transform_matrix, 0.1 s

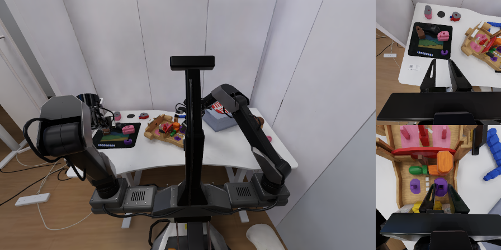R 406 28 63, 29 46 -84, 86 -51 1, 27. L 238 383 223, 75 11 -65, 16 -99 2, 27. Camera -367 25 673, 79 -2 -61, -3 -100 0
right matrix: 0.425 0.858 0.289 0.406 0.724 -0.513 0.461 0.028 0.543 0.014 -0.839 0.063; gripper: 0.027
left matrix: 0.640 0.164 0.751 0.238 0.118 -0.986 0.114 0.383 0.759 0.016 -0.651 0.223; gripper: 0.027

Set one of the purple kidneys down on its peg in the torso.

right matrix: 0.427 0.857 0.290 0.405 0.728 -0.516 0.452 0.028 0.537 0.018 -0.843 0.053; gripper: 0.016
left matrix: 0.640 0.162 0.751 0.238 0.118 -0.987 0.113 0.383 0.759 0.016 -0.651 0.223
